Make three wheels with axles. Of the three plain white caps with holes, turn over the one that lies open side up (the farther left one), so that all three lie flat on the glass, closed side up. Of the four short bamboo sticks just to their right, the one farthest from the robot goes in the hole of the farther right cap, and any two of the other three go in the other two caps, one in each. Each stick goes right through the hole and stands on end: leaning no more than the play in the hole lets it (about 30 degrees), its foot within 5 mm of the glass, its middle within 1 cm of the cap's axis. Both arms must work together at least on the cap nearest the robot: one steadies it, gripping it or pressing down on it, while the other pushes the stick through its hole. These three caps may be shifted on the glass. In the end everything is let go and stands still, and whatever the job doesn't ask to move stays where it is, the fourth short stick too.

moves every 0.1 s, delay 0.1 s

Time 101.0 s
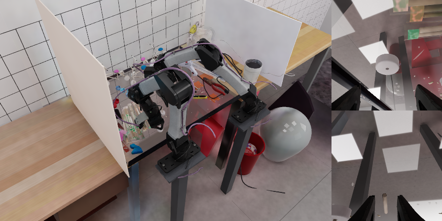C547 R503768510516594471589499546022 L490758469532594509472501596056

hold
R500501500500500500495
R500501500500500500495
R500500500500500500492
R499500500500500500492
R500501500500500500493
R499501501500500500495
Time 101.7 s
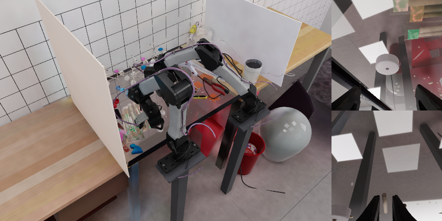C547 R503768510516594471589499546012 L490758469532594509472501596056

R499501500500500500495
R499500500500500500495
hold
hold
hold
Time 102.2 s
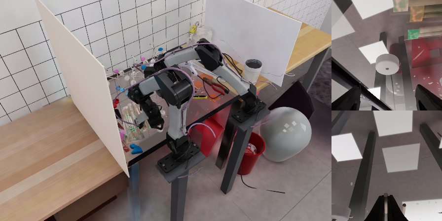C547 R504768510516594471589499546003 L490758469532594509472501596056

hold
R499492500500500501506 L501506500
R499484500 L501512500
R498476501503496506500 L500517500
R496470501505492512500 L500520500
R495465499507487518500 L500519501
R492464498509484523500 L499519502
R489470492511482526500 L499514502
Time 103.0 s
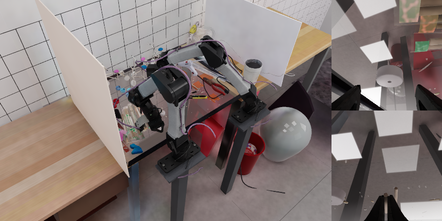C547 R507762509513595473587502550003 L490764469534594507472503596056

R487477487511481526500 L499509501
R486482485512480527500 L499505501
R483484486512481528500 L499504500
R482483486512481529500 L500504500
R480481486512482530500 L501503499
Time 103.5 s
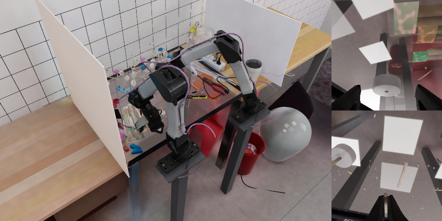C547 R510757501496598482572515567003 L490766470533594508472502596056

R479480485512482530500 L501503499
R479479485512482530500 L501503499
R479478485512482530500 L501503499
R478477485511482531500 L501503499
R479476484511482531500 L501503499
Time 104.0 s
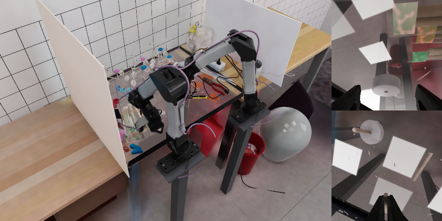C547 R511755493476596489552523582003 L490766470533594508472501596056

R479475483511482532500 L501503499
R478474482511482532500 L501503499
R478472481511483532500 L501502499
R477471481511483532500
R478470480511483533500
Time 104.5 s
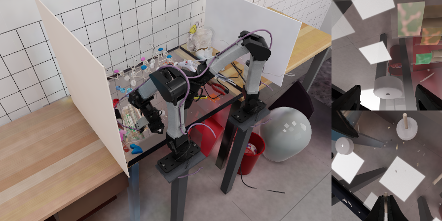C547 R513753485456589490527524593003 L490766469533594508472501596056

R478469480511483533500
R478467479510483533500
R476468481510483534500
R475469483509483534500
R474473488509484534500
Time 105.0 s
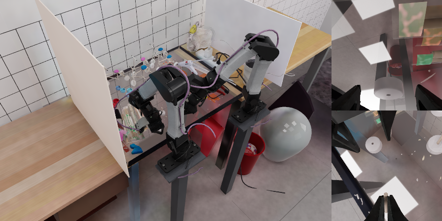C547 R513752478440579487503519598003 L490767469533594508472501596056

R473473490509483535500
R472475491508482535500
R473477491508482534500
R473477491505486529500
R473474493503491524500
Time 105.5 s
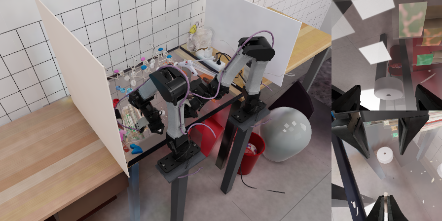C547 R510755475425563480479507598003 L490767469533594508472501596056

R474472493501494520500
R477475494501496517500
R479479495501497514500
R478481495500498513500
R479478496500498513500
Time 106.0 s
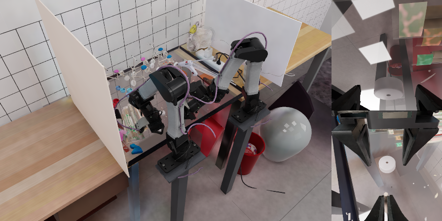C547 R506756474422558477474503596003 L490767469533594508472501596056

R481476497500498513500
R483474497500498513500
R484474496500498513500
R484475496500498512500
R485475497500499512500
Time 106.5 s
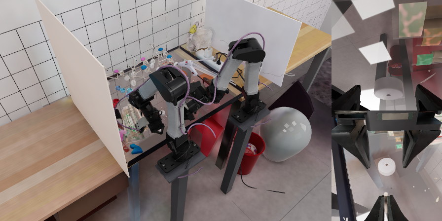C547 R505756473421557477473503596003 L490767469533594509472501596056

R485476497500499512500
R485476497499499512500
R485476498500499512500
R485477499500499511500
R486477498500499511500
R486477498500499511500
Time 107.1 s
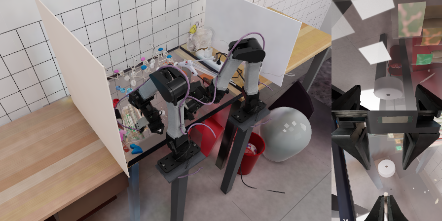C547 R505756473421556477473502596003 L490766469533594509472501596056

R486477497500499511500
R486478498500499511500
R486477498500499511500
R486477498500499511500
R486477498500499511500
R486477498500499511500
R486477498500499511500
R487479498500499510500
R489482498499499509500
R493487499499499506500
R495490499499499505500
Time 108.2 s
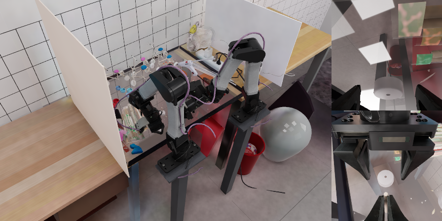C547 R502752473418552476473501596003 L490766469532594509471501596056

R497493498500499504500
R497493499500500503500
R497494499
R497494500
R497494500
R498495500
R498495501
R489498497 L500500500500500500495
R481501494 L500500500500500500495
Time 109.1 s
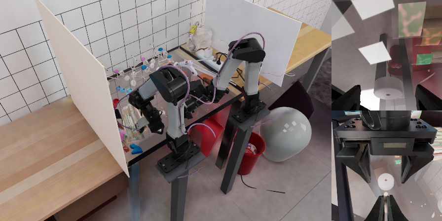C547 R502751473417550476472500596003 L490766469532594509471501596056

R477503492 L500500500500500500492
R479504491 L500500500500500500492
R484501492 L500500500500500500492
R485499495 L500500500500500500492
R488500496 L500500500500500500492
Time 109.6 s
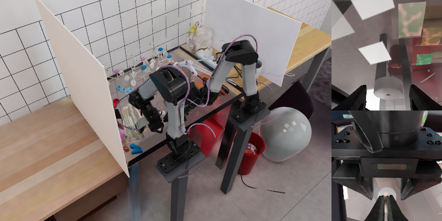C547 R494753470417550475471500596003 L490766469532594509471501596043

R490502497 L500500500500500500492
R493504497 L500500500500500500492
R494504497 L500500500500500500492
R495504498 L500500500500500500492
R495503497 L500500500500500500492
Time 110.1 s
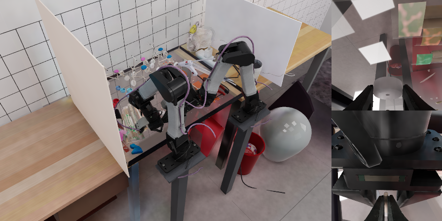C547 R492755469417550475471500596003 L490766469532594509471501596030

R496503497 L500500500500500500492
R495503497 L500500500500500500495
R496501498 L500500500500500500506
R496499499
R497497499
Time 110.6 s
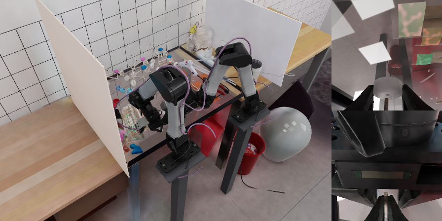C547 R491757469418551475471499596003 L490766469532594509471501596029

R497497499
R497498499
R497498499
R497498499
R497498499
R498498499
R498498499
R498498499
R498499499
hold
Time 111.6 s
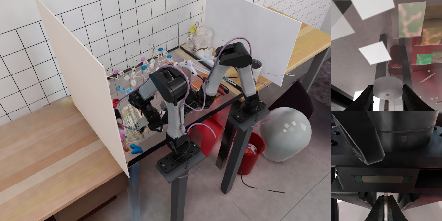C547 R491756469417550475471499596003 L490766469532594509471501596029

hold
hold
hold
R500500500
R500501500501499500500
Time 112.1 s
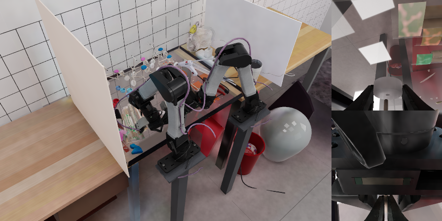C547 R490756469416549476472500596003 L490766469532594509471501596029

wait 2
R500503500502499501500
R501504500
R500505500
R500503500
R500504500
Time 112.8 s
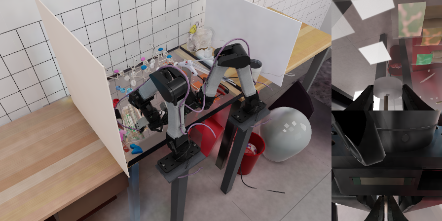C547 R490757468416548476472500596003 L490766469532594509471501596029

R501505500
R500506500
R500507500
R500507500
R500505500
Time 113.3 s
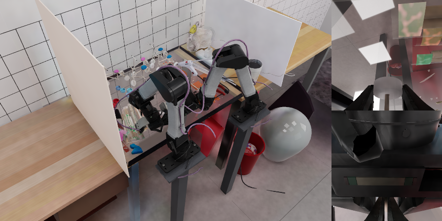C547 R489758468416548476472499596003 L490766469532594509471501596029

R500502500
hold
hold
hold
R501501500499499504500
R502501501498499508500
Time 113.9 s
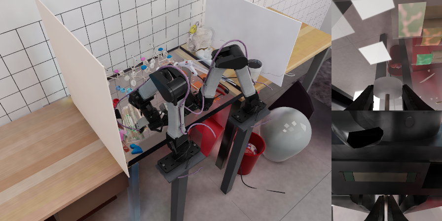C547 R489759469416549476472499596003 L490766469532594509471501596029

R503501501496499512500
R504499502495499514500
R504499501495499510514 L502500501501499499516
R503499499496499505509 L502500501501499498516
R504498499497499502505 L501500501500500499511
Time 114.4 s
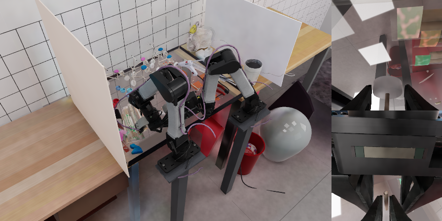C547 R489760468410537475472497596010 L490766469532594509471501596038

R504497500 L500501500
R505500501
R506502501
R506503501
R516502504499499493500 L495490498
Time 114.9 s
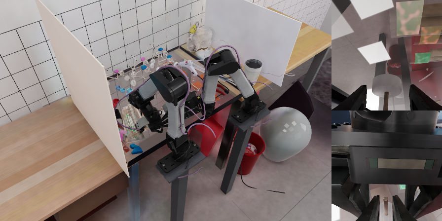C547 R489759468409534475472497596013 L490766470533594510471500596044

R525501507501500489500 L490480496
R536490510502500485500 L484468495
R540477512503500484500 L479461492
R538467513504500482500 L474459483
R536467512505500479500 L471460474497502499500
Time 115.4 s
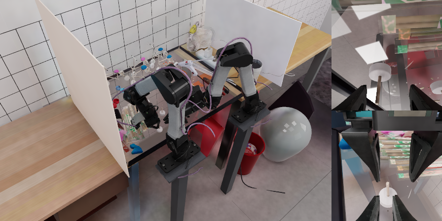C547 R496754470412541475472498596013 L486759470532594512469499595044

R530490509504500479500 L483468478497503498500
R523511506503499481500 L498477487497505498500
R519527505502500484500 L510485493497505498500
R516526505502500487500 L510487497497504499500
R511516503501500492500 L505486500498503500500
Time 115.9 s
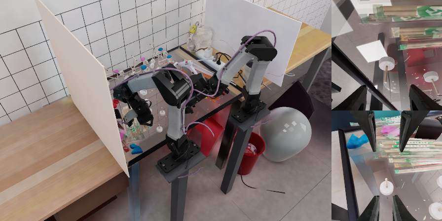C547 R502742472418552477472497596013 L479749466533594511469500595044

R509512503500500494500 L503486502
R508509503500500495500 L503487502
R507508503500500496500 L503489501
R507508503500500496500 L502491500
R507507503500500496500 L500493500
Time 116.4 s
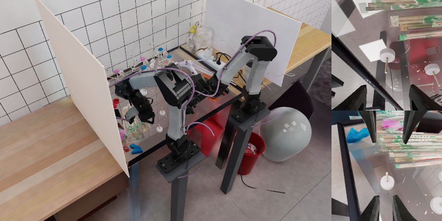C547 R503743472419554477471498596013 L481746467534594509471501596044

R507507503500500496500 L499494500
R506507503500500496500 L499495500
R506507503500500497500 L499495500
R506506502500500497500 L499495500
R506506502500500497500 L499495500
R506506503500500497500 L499495500
R506506503500500497500 L499495500
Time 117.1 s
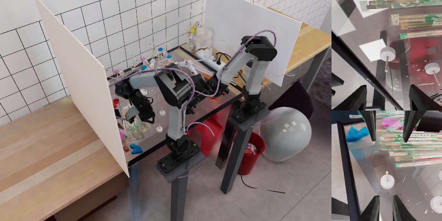C547 R503744472420555477471498596013 L481745467534594509471501596044

R506506502500500497500 L499497499
R506506502500500497500 L499499499
R506506503500500497500
R506506503500500497500
R506506503500500497500
R506506502500500497500
R506506502500500497500
R506506502500500497500
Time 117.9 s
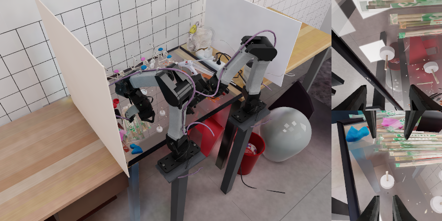C547 R503744472420555477471498596013 L480744467533594509471501596044

R506506502500500497500
R505506502
R505505502
R505505502
R505505502
R505505502
R505505502
R505504502
R505505502
R505505502
R505504502
R505504502
R505504502
R505504502
R505504502
R504504502
R504503501
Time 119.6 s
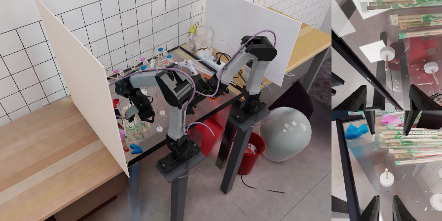C547 R504744472420556478471498596013 L480744467533594509471501596044

R503501500
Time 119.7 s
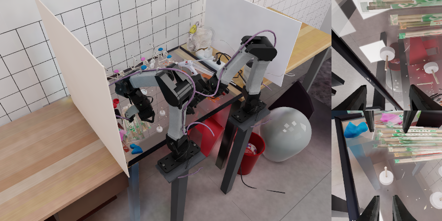C547 R504745473421557478472498596013 L480744467533594509471501596044

done
